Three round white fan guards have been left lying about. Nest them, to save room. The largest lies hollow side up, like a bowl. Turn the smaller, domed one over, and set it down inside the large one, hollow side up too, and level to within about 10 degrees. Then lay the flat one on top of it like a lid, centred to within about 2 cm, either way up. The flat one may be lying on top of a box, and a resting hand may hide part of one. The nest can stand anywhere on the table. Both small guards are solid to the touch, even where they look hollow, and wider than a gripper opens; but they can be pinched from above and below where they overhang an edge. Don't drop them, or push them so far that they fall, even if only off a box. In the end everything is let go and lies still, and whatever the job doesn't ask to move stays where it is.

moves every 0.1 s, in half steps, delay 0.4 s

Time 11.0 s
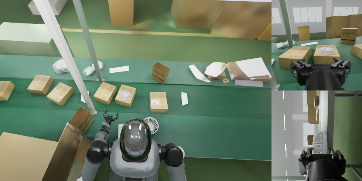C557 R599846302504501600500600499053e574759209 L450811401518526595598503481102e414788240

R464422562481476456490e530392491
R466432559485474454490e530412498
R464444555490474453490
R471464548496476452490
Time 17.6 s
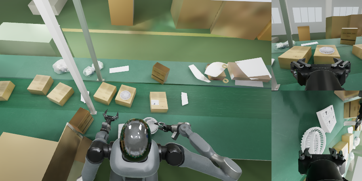C557 R551822363436567537442426534069e638740261 L450811401518526595598503481102e414788240

hold
hold
hold
hold
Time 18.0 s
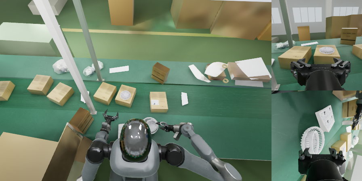C557 R553819363436567538442426534069e636742255 L450811401518526595598503481102e414788240

hold
R476508518
R454514534
R463512524
R482522510
R486532510
R493542503
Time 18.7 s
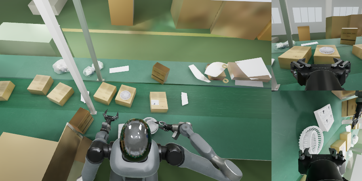C557 R550819365436566539443425534069e638738262 L450811401518526595598503481102e414788240

R502548494496498495500
R500548493
R498542499
R501520498
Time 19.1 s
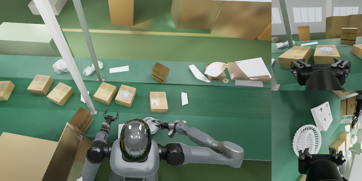C557 R544821369435565540444424533069e643724283 L450811401518526595598503481102e414788240

R503496499
R509458497
R515430491
R507444504
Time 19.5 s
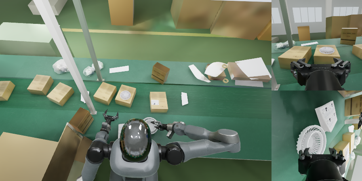C557 R543830369436567538443426534069e642717298 L450811401518526595598503481102e414788240

R492464519507504507500e491554444
R498490506
hold
hold
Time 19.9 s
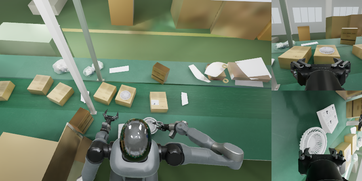C557 R546824366437569536441428536069e643726280 L450811401518526595598503481102e414788240

hold
hold
R475492538500506500471
R451484575499512497471
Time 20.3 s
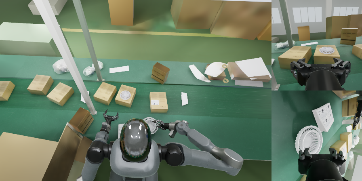C557 R546821368436567538443426535069e642730277 L450811401518526595598503481102e414788240

R436488583498506492480e465384721
R432490578497506493494e455452657
R439486586499512497500
R438482591499512497500
R438484591499512497500
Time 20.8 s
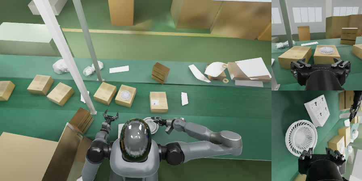C557 R540818379439567543446426539044e641714300 L450811401518526595598503481102e414788240

R439484594501512498500
R439490594499514497500
R441496598499514497500
R436496597499514497500
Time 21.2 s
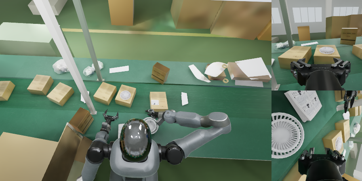C557 R527815396445569547448428546040e631707328 L450811401518526595598503481102e414788240

R441500598499516497500
R438498598501514498500
R440500599499516497500
R440498599499516497500
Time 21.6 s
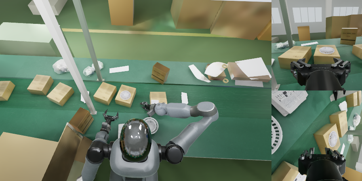C557 R514814415451571551452429552040e617707346 L450811401518526595598503481102e414788240

R439496601498516499500
R443502599498516499500
R443504599501516498500
R446512594501514498500
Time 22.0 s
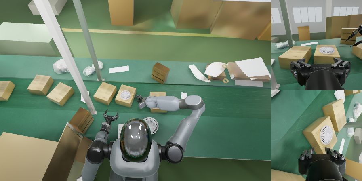C557 R502814434459572555457431558040e602711360 L450811401518526595598503481102e414788240

R448514590500514500500
R457514580498512499500
R461510570500510500500
R475506553500508500500
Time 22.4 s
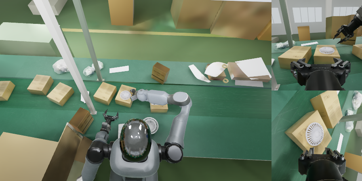C557 R489815452466574558463432563040e584716369 L450811401518526595598503481102e414788240

R484506535
R493500522
R501500510
hold
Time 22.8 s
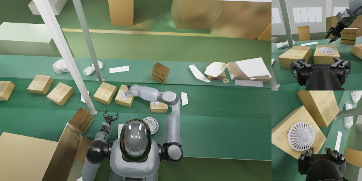C557 R481818465470574560466433566040e569721373 L450811401518526595598503481102e414788240

hold
hold
hold
hold
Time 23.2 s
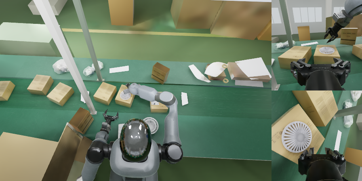C557 R479818470471574560468433567040e564724374 L450811401518526595598503481102e414788240

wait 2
R501512503
R503526507
R505534508
R505532508
R502522504
R500516500
R494506487
R491502477
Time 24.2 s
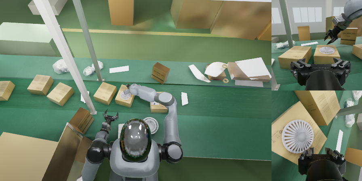C557 R479823471471574560468433567040e563726374 L450811401518526595598503481102e414788240

R488500471
R488496471
R488496468
R486498467
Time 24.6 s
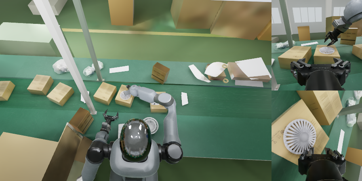C557 R479826470471574560468433567040e563728374 L450811401518526595598503481102e414788240

R488500468
R489502466
R491502477
R493504486
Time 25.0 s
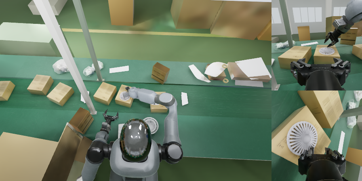C557 R477826465471574561468433567040e564727374 L450811401518526595598503481102e414788240

R497504491
R495504492
R495504492
R497504493
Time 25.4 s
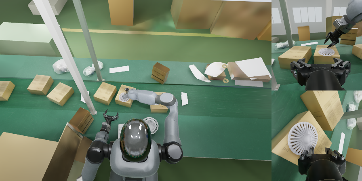C557 R476825461471574561468433567040e565727374 L450811401518526595598503481102e414788240

R497504493
R497502493
R499502494
R499502497
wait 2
R496502488
R490502479
